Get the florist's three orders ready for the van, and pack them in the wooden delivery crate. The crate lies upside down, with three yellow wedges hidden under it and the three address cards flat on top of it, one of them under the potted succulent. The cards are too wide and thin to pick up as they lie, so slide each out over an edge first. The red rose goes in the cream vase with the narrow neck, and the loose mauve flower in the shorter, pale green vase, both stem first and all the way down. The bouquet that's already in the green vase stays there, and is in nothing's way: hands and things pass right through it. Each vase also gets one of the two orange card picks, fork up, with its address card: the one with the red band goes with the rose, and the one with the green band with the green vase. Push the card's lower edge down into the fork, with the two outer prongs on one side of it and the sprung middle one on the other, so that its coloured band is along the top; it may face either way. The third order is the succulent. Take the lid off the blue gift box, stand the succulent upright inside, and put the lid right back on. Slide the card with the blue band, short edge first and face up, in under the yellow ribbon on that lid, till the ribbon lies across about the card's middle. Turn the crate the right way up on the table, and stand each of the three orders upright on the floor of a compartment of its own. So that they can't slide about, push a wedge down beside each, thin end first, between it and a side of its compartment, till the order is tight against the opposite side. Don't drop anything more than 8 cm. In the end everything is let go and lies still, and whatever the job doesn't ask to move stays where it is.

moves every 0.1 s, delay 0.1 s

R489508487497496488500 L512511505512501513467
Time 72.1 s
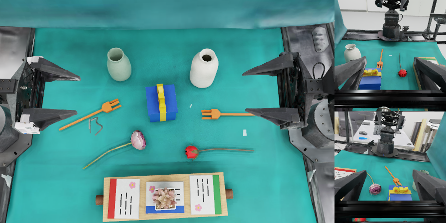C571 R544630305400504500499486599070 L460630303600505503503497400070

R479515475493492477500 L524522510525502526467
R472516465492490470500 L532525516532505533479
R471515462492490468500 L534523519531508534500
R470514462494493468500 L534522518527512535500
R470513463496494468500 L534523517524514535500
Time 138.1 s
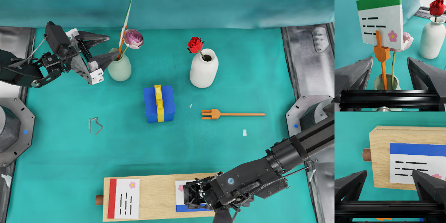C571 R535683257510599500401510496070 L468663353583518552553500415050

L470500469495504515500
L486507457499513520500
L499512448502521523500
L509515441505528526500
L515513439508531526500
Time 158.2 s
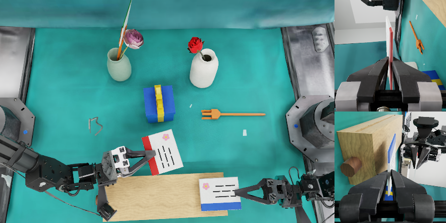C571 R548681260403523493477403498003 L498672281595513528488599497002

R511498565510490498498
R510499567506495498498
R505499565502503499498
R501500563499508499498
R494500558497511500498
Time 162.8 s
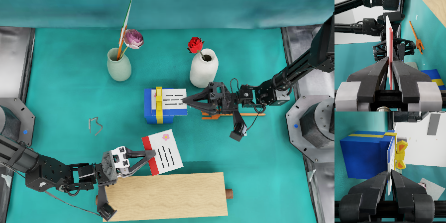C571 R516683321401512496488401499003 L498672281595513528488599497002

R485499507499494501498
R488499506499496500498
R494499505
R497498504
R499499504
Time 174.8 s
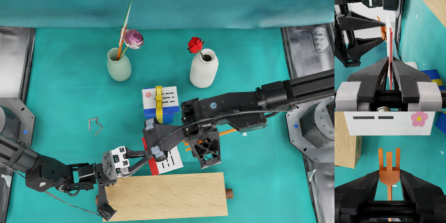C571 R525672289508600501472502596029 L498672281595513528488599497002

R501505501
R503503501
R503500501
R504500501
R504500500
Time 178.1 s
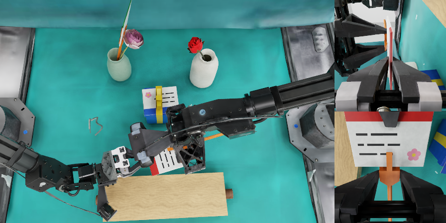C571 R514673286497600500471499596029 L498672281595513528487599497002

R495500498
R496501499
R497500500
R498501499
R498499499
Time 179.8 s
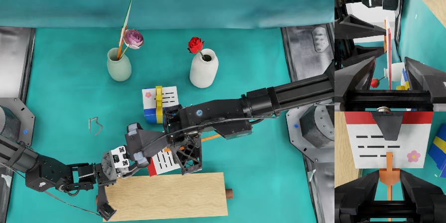C571 R512673286496600499472499596029 L498672281595513528487599497042

R503502501
R503501501
R502500500
R502500500 L487500496
R502501500 L473500492
L468499490491496501500
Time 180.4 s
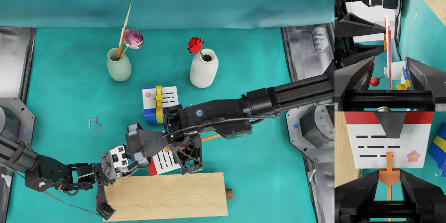C571 R513673286497600499472500596029 L496672281595513529487599498044

L470498491481492502500
L474500493469487505500
L476503491461484507500
R505486519498506513490 L481503489454482508500
R511471538497512526490 L484502486451481507500
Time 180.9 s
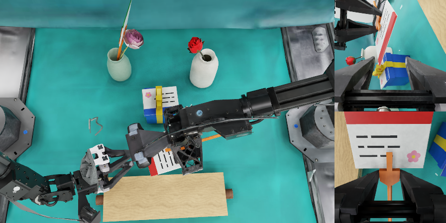C571 R514674286496600499472499596029 L485673278587531537486590458044

R512457553497517536490 L486502486450479507500
R513456559497519538490 L487501486450478507500
R514460556499518538490 L489500488450477506500
R514461554500517538490 L490501490450476506500
R515462554502517537490 L490502489451476506500
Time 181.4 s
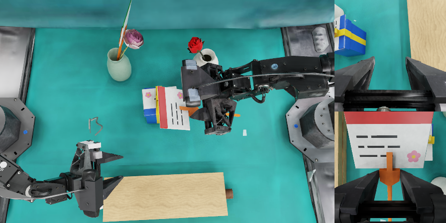C571 R520656307446584502496496600029 L478674273571565528505535406044

R514462555503518536490 L490501488451475505500
R514462556504518535490 L491500487452474504500
R515462556505518535490 L489503487453473505500
R516461557507518533490 L487505488454472506500
R516462557508518532490 L487506488455472506500
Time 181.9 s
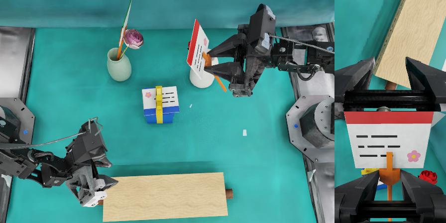C571 R527638330412542523524497597029 L472675269559580500545466417044

R516465554508517529490 L488505488456470505500
R515468552509515526490 L488505488456469505500
R510486536506510516490 L488507489458468505500
R505501523504506509490 L489507491458466506500
R500514511501503502490 L488508491460465506500
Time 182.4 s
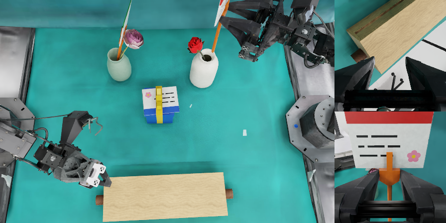C571 R534623350411503545545500589029 L467677263560576474575436485044

R498516506 L486509491461463507500
R498513505 L485511489463462507500
R498509505 L484512489465462508500
R497508504 L483515490468460509500
R497507504 L482519492471459511500
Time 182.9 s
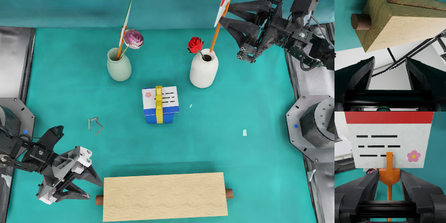C571 R534625351411501546546501589029 L461679258570565469566459562044

R497508504 L486520492476459511500
R497507504 L490519492480459510500
R498505503 L490520494485460509500
R500502503 L486520496489463509500
R499501502 L489521500495473507500
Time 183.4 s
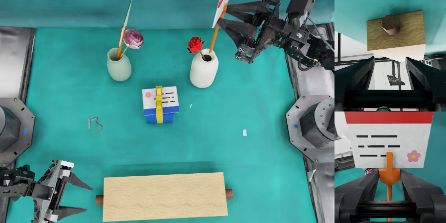C571 R534627351411502546546501589029 L455686253574567490517496598044

L493521502498481505500
L501517503500489503500
R500498500 L504512502501496501500
R500498500 L504507502
L502505503
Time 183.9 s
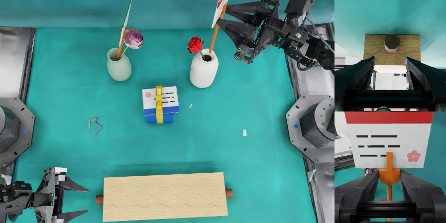C571 R533628352411503546546501589029 L454692253570571501496502600044

L502503503
L502503503
L501502502
L501502502
L501502503
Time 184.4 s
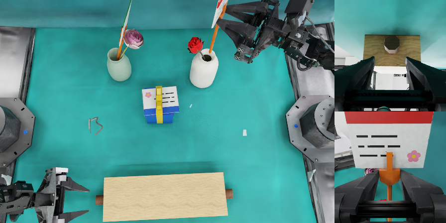C571 R533628352411503546546501589029 L454693253570571502496502600044

hold
hold
hold
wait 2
R500505501
R500512501
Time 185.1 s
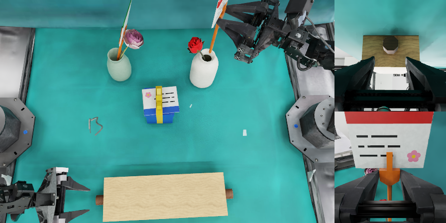C571 R533628352411502546546501589029 L454693253570571503496500600044

R501521502
R502528501
R502531501
R502532500
R502536500
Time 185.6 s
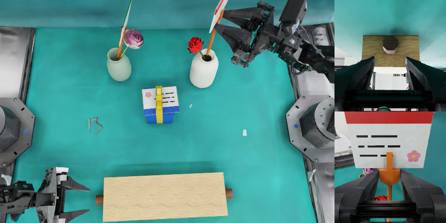C571 R533634352411500546546500589029 L454693253570571503496500600044

R502539499
R503542500
R503543499
R504543499498501497490
R504542499499501497490
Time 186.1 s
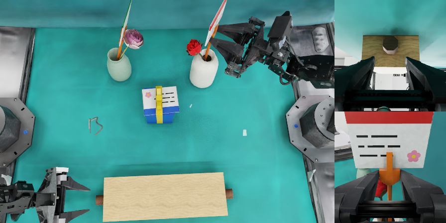C571 R532649353411501546546501589029 L454693253570571503496500600044

R504537498
R504533497
R505526497
R504520496
R505513496
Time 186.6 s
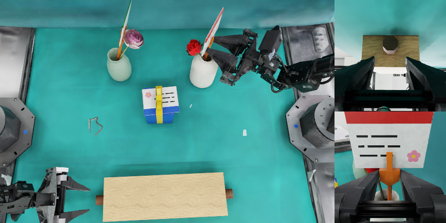C571 R532661353412501547547500588029 L454693253570571503496500600044

R505510496498499497490
R505508496498500497490
R505507496
R505506496
R505506496
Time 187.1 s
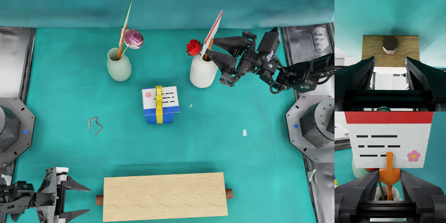C571 R532663353412502547547500588029 L454693253570571503496500600044

R504503497
R502501498
hold
hold
hold
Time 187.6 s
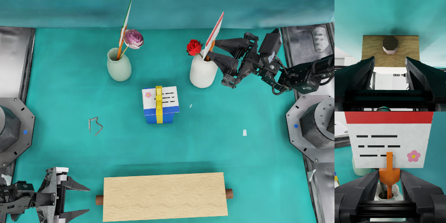C571 R534663353412504547547500588029 L454693253570571503496500600044

hold
R499500499500499501522
R499500499500499500522
R500501500500500500515
hold
hold
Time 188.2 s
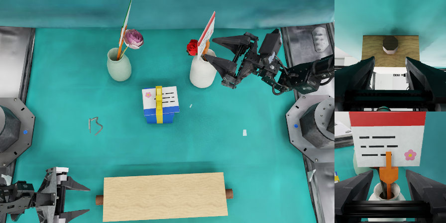C571 R533663353412504546546500589050 L454693253570571503496500600044

hold
hold
hold
hold
R516501491497500495500
R532500482495500490500
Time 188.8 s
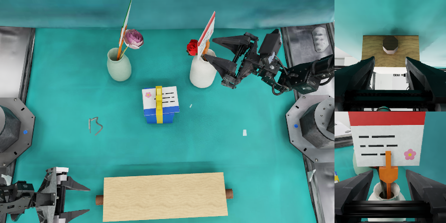C571 R534664352412505547547500588050 L454693253570571503496500600044

R537499474488500492500
R535502470483500495500
R524509462472500504500
R515514455462501510500
R508517450455501514500
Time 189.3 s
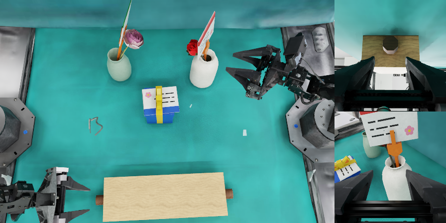C571 R548664340412520543547523585050 L454693253570571503496500600044

R507518449451501514500
R506518449450501512500
R505517449449501509500
R505518448449501505500
R505519448449502502500
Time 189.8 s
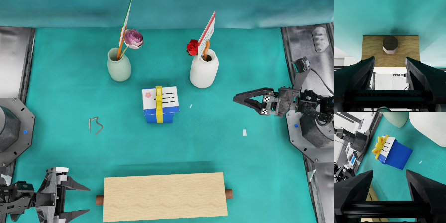C571 R550671316408529524537585538050 L454693253570571503496500600044

R505519446449504498500
R506520446450506495500
R505519444451509491500
R503516444452513489500
R503515444454518488500
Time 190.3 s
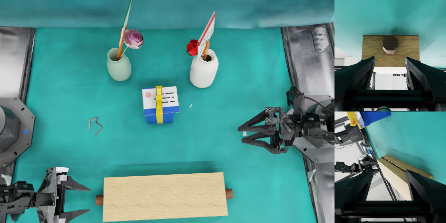C571 R554679292411546503541582459050 L454693253570571503496500600044

R503515443456521486500
R503515444459525486500
R503515445460528486500
R502513449464529487500
R501512453468527488500
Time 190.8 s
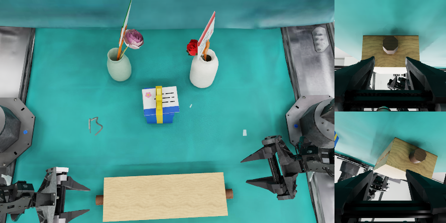C571 R556686270423563498524526407050 L454693253570571503496500600044

R496512467478519492500
R492512478487511495500
R491509488494504498500
R490506492497501500500
R492502495
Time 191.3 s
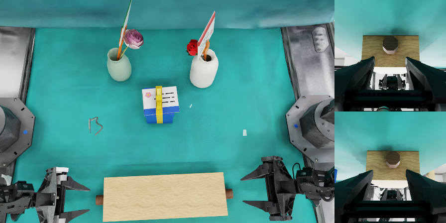C571 R555692260429571498503501400050 L454693253570571503496500600044

R494499495
R496498495
R497498495
R497498495
R497498495
